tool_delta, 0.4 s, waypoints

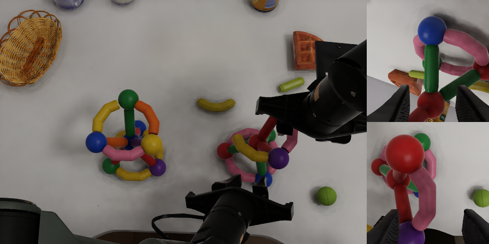R 171 611 221, -5 100 8, 99 7 -14, 50. L 104 706 158, 40 68 62, -91 37 18, 36. Camera 805, -1 93 36, 100 1 0

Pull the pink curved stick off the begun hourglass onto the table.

R500500500500500500501 L502500574500501501501
